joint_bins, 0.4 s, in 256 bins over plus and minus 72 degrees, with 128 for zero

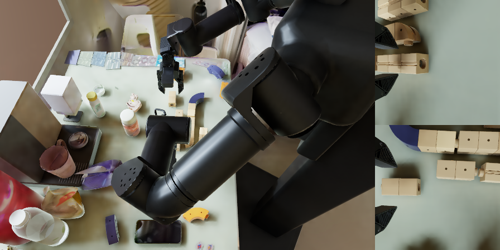R joints -56 -19 84 -70 25 21 71, 454 -62 75, -1 0 -100, 85 53 -1, 61. L joints -41 55 -82 -113 -132 -44 -2, 307 117 56, 20 -41 -89, 89 46 -1, 40. Camera -10 539 986, 28 -45 -85, -85 -53 0

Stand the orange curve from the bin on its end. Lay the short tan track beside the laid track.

128 128 128 128 128 128 128 154 123 124 139 122 170 78 100 254
